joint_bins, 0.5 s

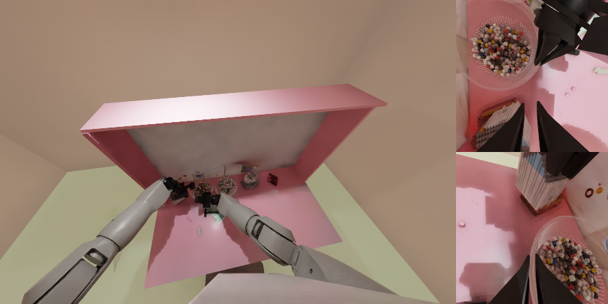R joints -28 9 60 25 15 18 20, 512 273 64, 22 79 -57, 94 -2 33, 7. L joints 13 45 -35 -76 -14 18 59, 513 343 147, 8 -28 -96, -97 -25 0, 17. Torso joints -30. Base. Camera 159 59 1003, 66 0 -75, 0 -100 0

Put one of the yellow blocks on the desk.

128 128 128 128 128 128 128 5 157 97 119 164 116 152 126 48 128 128 128 128
